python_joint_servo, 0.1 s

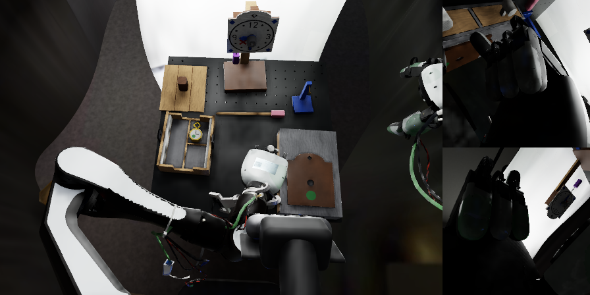R joints -2 -23 40 -86 -24 23, 457 -279 234, 39 53 -76, -92 18 -35, 96, tips 36 132 69, 38 10 82, 23 76 1, 39 72 -12, 53 71 -25. L joints 35 -84 28 105 81 -49, 298 -29 66, -4 -61 -79, 98 -19 10, 33, tips 33 -102 76, 36 -47 83, 15 -76 10, 30 -76 -4, 44 -76 -15. Camera 114 81 784, 36 2 -93, 6 -100 0
right.servo_j([-0.036, -0.405, 0.695, -1.501, -0.420, 0.402])
right.gripper.move(0.096)
right.move_thumb(0.036, 0.132, 0.069)
right.move_index(0.038, 0.010, 0.082)
right.move_middle(0.023, 0.076, 0.001)
right.move_ring(0.039, 0.072, -0.012)
right.move_little(0.053, 0.071, -0.025)
left.servo_j([0.604, -1.471, 0.492, 1.827, 1.410, -0.860])
left.gripper.move(0.033)
left.move_thumb(0.033, -0.102, 0.076)
left.move_index(0.036, -0.047, 0.083)
left.move_middle(0.015, -0.076, 0.010)
left.move_ring(0.030, -0.076, -0.004)
left.move_little(0.044, -0.076, -0.015)

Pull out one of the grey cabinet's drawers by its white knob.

left.servo_j([0.609, -1.476, 0.494, 1.830, 1.411, -0.859])
left.gripper.move(0.031)
